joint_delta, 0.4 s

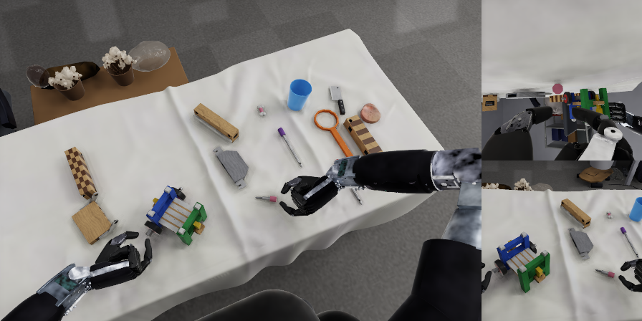R joints -73 -67 108 -89 99 26 -54, 324 -212 37, 42 78 -46, -86 50 7, 22, tips 28 20 143, 16 64 141, 2 26 75, -14 30 76, -32 34 79. L joints -52 65 -75 -94 -116 18 41, 358 134 50, 61 -72 -34, -77 -64 -3, 20, tips -15 26 140, -5 71 136, 6 33 70, 22 35 69, 39 39 69. Camera 125 -7 764, 41 -18 -89, -39 -92 1

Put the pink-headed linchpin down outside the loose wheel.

R472525526520536496506506t500500500i500499500 L500500500500500500500506t500501500i500500500r500500500
